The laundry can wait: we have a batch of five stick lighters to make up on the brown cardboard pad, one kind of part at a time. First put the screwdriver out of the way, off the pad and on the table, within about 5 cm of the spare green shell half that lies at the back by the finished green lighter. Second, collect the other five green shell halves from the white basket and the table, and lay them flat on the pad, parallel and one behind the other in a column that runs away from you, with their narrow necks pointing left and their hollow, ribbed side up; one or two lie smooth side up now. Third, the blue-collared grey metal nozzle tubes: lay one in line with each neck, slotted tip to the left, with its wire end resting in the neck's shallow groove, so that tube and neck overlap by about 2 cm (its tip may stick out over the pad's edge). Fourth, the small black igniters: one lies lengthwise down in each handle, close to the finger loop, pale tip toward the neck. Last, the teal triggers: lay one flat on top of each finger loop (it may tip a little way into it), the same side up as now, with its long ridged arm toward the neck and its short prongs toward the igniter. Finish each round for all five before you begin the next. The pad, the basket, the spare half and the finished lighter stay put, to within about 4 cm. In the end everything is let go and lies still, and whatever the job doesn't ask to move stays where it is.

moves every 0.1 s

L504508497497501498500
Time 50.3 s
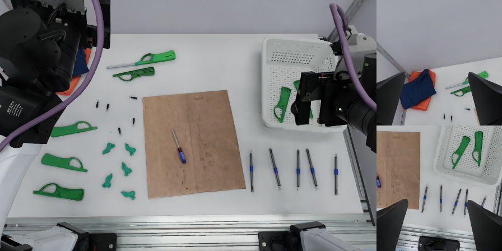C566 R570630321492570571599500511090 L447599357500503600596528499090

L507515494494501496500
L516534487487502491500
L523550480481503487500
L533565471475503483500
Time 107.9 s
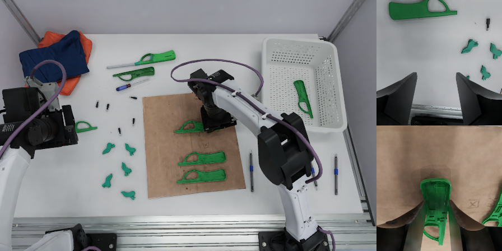C566 R522712342524597502510499400032 L415683318495588547599499513054

R501498498
R501498499
hold
hold
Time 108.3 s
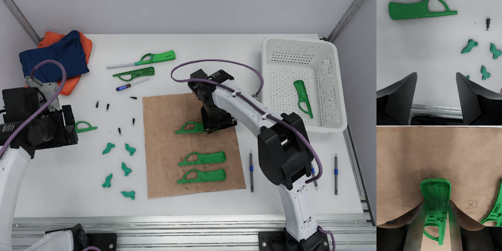C566 R522712341525597501510499401032 L415683318495588547599499513054

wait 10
R500503503501500502490
R500508505502501504490
R500510505502501504490
R499510504501501504490
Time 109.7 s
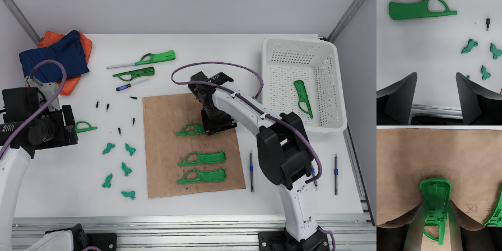C566 R523714341525597501510498401032 L415683318495588547599499513054

R497505506502500504490
R497504506502500504490
R498504504501500503490
R499503502500500503490
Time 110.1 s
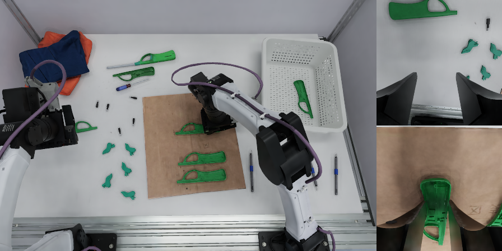C566 R522715342524597502510500400032 L415683318495588547599499513054

R499501502500500503490
R499501502
R499501502500500503514
R499501501500500503512
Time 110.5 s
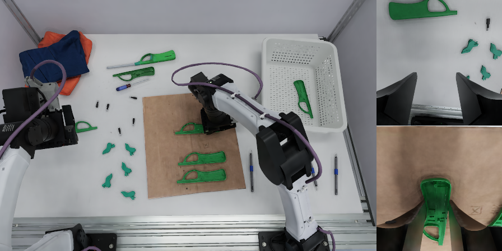C566 R522715342523597502510500400038 L415683318495588547599499513054

R500500501500500502510
hold
hold
hold
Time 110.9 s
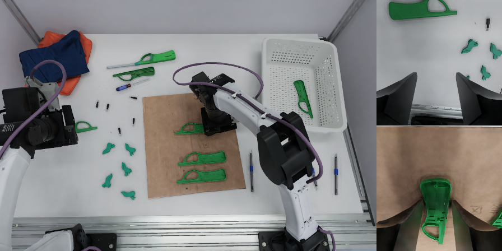C566 R522716342521598502510500400043 L415683318495588547599499513054

R500498501
R500495501
R500490501
R500485500
R500479500
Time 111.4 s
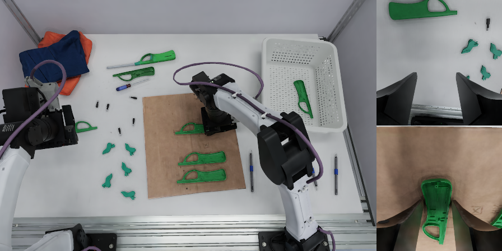C566 R522716342521598502510500400043 L415683318495588547599499513054

R500472500
R499467501
R499464501
R500463500501500501500
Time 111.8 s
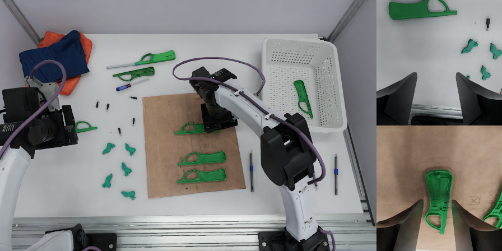C566 R521709343521598503510501400043 L415683318495588547599499513054

R501463498502500501500
R506451499504499503500
R510438501506497504500
R526435509506489506500
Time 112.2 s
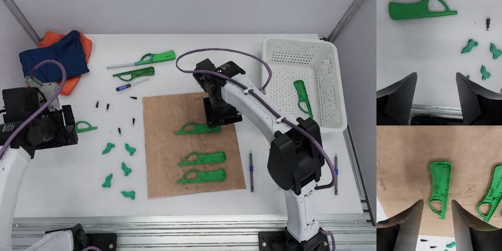C566 R523698343518598507511505401043 L415683318495588547599499513054

R541439515505483506500
R555454517503476504500
R560467518502471502500
R557474518502466500500
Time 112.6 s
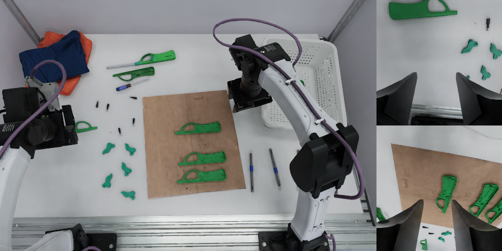C566 R542685350512599513526509404043 L415683318495588547599499513054

R553473519504463500500
R551470521507461499500
R552470522508460497500
R554479524507459495500
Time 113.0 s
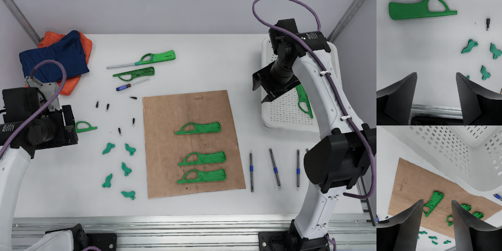C566 R560678356507598519554513417043 L415683318495588547599499513054

R555487526507459494500
R555505527504458493500
R556521527500457491500
R555529529500456491500
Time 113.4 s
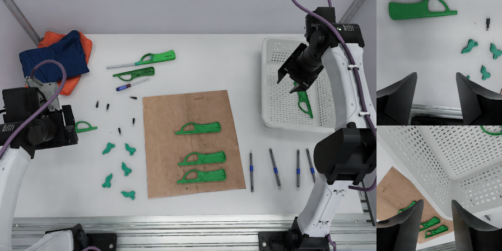C566 R577676362505597525576512437043 L415683318495588547599499513054

R555528532501456491500
R556523532504455490500
R557520534505455490500
R551523530504459491500
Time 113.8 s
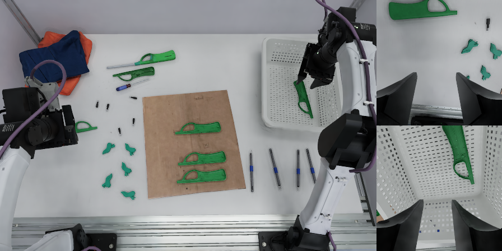C566 R596684369503597526595505469043 L415683318495588547599499513054

R545528529503462492500
R529537520499471495500
R516542515498478497500
R505537512498486499500
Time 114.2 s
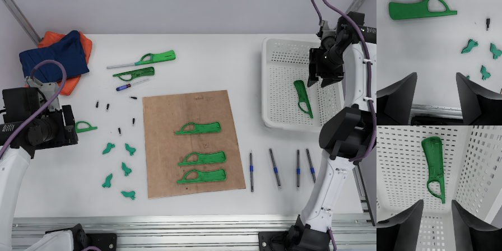C566 R609694374502597525600498499043 L415683318495588547599499513054

R500530512499491501500
R498522511500495501500
R498518510500497501500
R498512510
